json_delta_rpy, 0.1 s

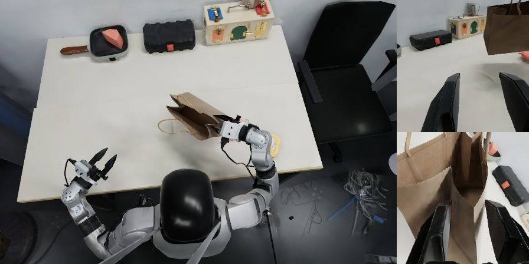R 306 -100 211, 57 75 -32, 78 -37 51, 30. L 234 267 172, 76 -65 0, -65 -76 1, 36. Camera -38 -23 976, 38 -2 -93, -8 -100 -1

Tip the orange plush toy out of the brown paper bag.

{"right": {"position": {"x": -1.6, "y": 11.3, "z": -3.9}, "rotation": {"roll": 3.0, "pitch": 4.5, "yaw": 2.6}, "grip": 0.00}}
